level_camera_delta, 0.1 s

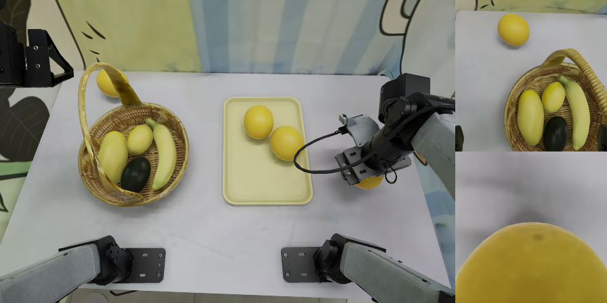R 298 509 165, 17 98 2, 94 -17 29, 75. L -289 269 239, 1 87 49, 100 -2 0, 98. Camera 577, -1 92 38, 100 1 0

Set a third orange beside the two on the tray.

R451468509508520506495 L500500500500500500501
